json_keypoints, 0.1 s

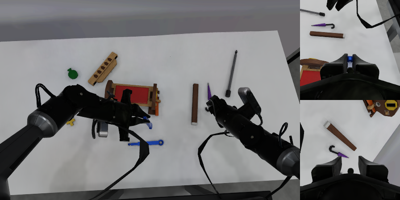R 351 -200 143, 57 15 -80, 63 55 55, 35. L 306 32 201, -4 -72 -70, -100 5 1, 9. Camera 177 18 774, 31 -1 -95, -3 -100 0
{"right": {"points": [282.4, -217.9, 239.3, 334.1, -215.0, 127.6, 368.6, -184.5, 158.0]}, "left": {"points": [310.4, 118.0, 284.6, 291.2, 32.9, 201.0, 319.9, 31.5, 200.7]}}

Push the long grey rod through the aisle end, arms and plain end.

{"right": {"points": [306.5, -249.7, 194.2, 366.8, -279.1, 90.9, 394.2, -234.8, 109.0]}, "left": {"points": [310.3, 117.8, 284.5, 295.4, 32.5, 200.9, 315.4, 31.5, 200.7]}}
